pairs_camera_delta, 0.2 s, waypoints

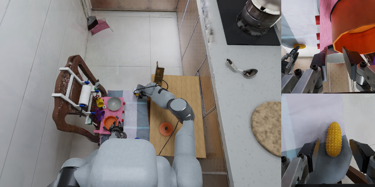R -25 3 1495, -31 9 95, 24 -96 17, 50. L -168 202 1278, -6 -35 93, -100 9 -3, 23. Camera 1420, 1 -41 -91

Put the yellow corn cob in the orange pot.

R: position x=+2 y=+1 z=+14 rotation rx=+0.0 ry=+0.3 rz=-0.1 grip=+1 | L: position x=+1 y=+3 z=-10 rotation rx=-0.1 ry=-0.1 rz=+0.0 grip=+1
